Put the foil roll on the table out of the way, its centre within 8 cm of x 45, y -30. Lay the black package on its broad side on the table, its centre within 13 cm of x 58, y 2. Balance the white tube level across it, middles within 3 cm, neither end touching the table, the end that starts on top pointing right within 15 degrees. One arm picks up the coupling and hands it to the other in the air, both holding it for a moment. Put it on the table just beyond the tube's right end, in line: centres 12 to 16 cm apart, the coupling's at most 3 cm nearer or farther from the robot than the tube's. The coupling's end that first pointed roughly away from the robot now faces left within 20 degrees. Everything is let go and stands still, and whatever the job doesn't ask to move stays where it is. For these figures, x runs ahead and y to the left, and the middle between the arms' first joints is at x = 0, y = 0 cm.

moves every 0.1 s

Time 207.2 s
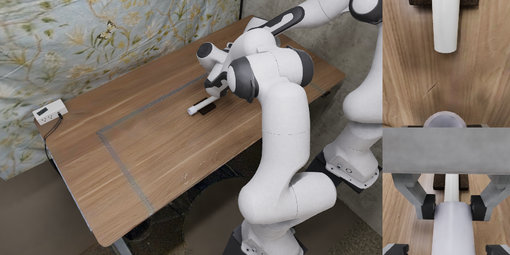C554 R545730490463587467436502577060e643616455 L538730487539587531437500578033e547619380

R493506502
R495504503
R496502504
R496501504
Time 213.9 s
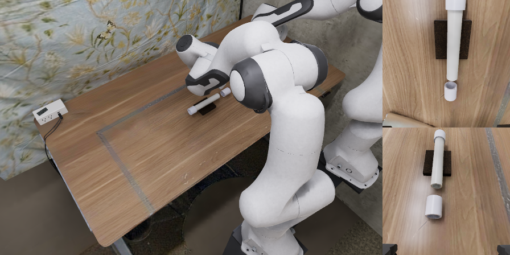C554 R553722505460587471438497578078e649614454 L519707467539587531438501578078e544602360

R509491487497500499500
R509493487497500499500
R509493487497500499500
R509493488497500499500
R509492488497500499500
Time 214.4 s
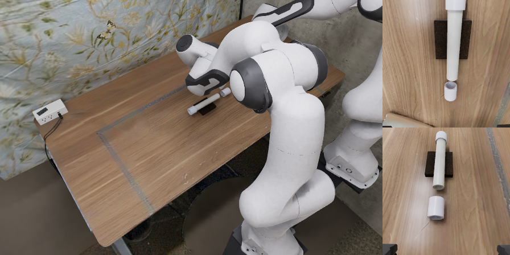C554 R554721504460587470438498578078e649613454 L519707467539587531438501578078e544602360

R508493490
R506494493
R503497496
hold
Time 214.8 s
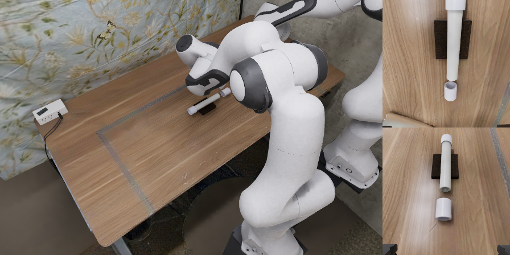C554 R556719502461587469438500578078e650611451 L519707467539587531438501578078e544602360

hold
R498502501
R498501502
R498501502
R498501502
R498501502
R498501502
R498501502
R498501502
R498501502
R498501502
R498501502
R498501501
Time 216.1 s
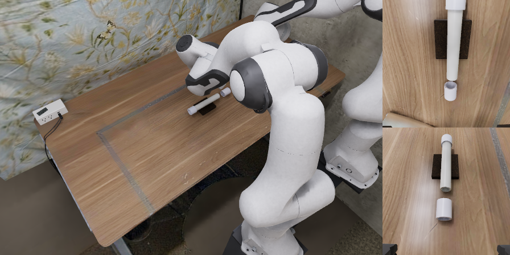C554 R556719502461587469438500578078e650611451 L519707467539587531437501578078e544602360

R499501501
hold
hold
hold
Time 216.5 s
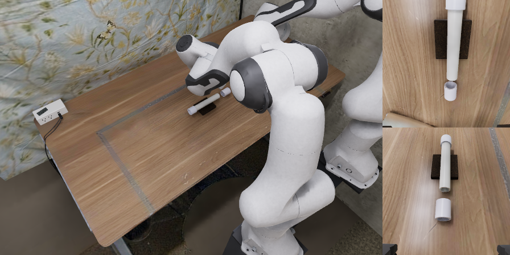C554 R555720502461586469438500578078e650611452 L519707467539587531437501578078e544602360

hold
hold
hold
hold
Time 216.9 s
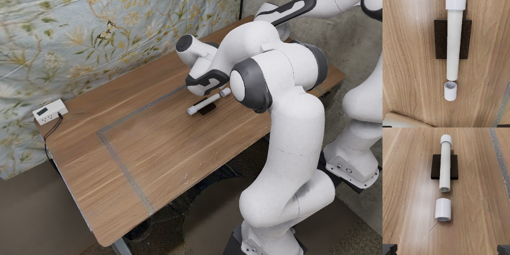C554 R555719502461586469438500578078e650611452 L519707467539587531437501578078e544602360

hold
hold
hold
hold
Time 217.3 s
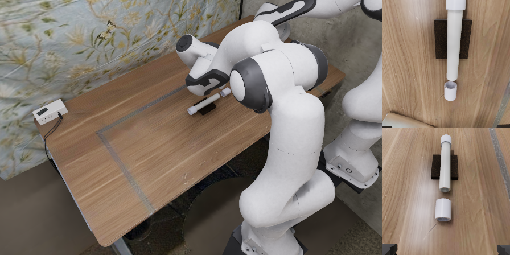C554 R555719502461586469438500578078e650611452 L519707467539587531437501578078e544602360

hold
hold
hold
hold
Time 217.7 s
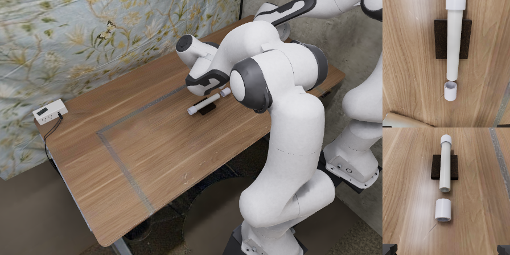C554 R555719502461586469438500578078e650611452 L519707467539587531437501578078e544602360

done
